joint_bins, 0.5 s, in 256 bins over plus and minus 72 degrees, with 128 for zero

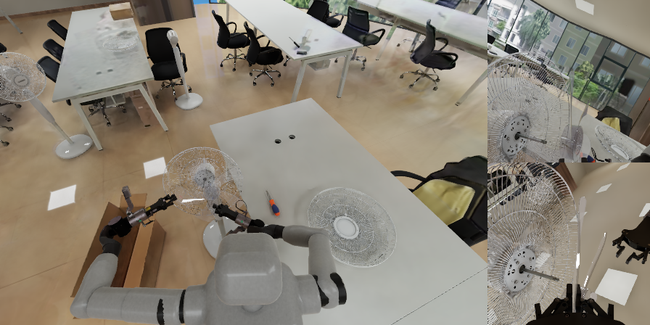R joints 50 18 -96 -68 -83 33 -24, 484 143 147, 50 85 17, -77 35 53, 2. L joints -41 77 60 -72 -97 6 -68, 476 328 282, 50 -87 0, -77 -43 47, 22. Camera -107 5 1189, 65 -3 -76, -9 -100 -3

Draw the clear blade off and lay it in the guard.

118 173 137 90 138 121 119 0 129 130 128 127 127 127 127 86
